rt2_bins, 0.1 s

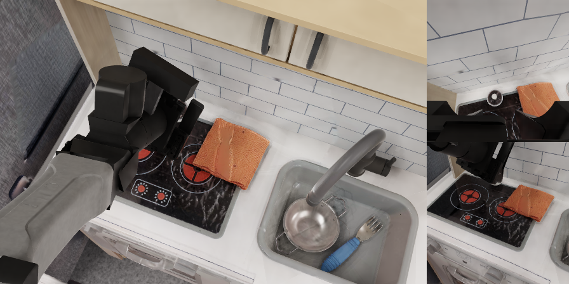R 442 37 133, 78 -10 -62, -20 -97 -9, 66. Camera 157 -156 824, 37 14 -92, 36 -93 0

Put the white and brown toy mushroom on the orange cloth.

0 129 129 128 128 128 129 26
